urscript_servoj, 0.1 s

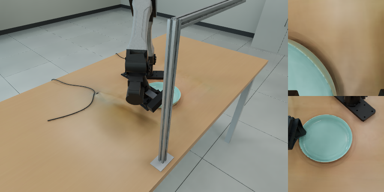R joints -5 111 70 -65 -14 -50, -11 -239 19, 27 26 -93, -68 -62 -38, 34. Camera 11 -913 542, -2 80 -59, 100 3 0
servoj([-0.0881, 1.9456, 1.2134, -1.1397, -0.2508, -0.8666])
rq_move(138)

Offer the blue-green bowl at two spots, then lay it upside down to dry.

servoj([-0.0816, 1.9447, 1.2264, -1.1524, -0.2538, -0.8653])
rq_move(140)
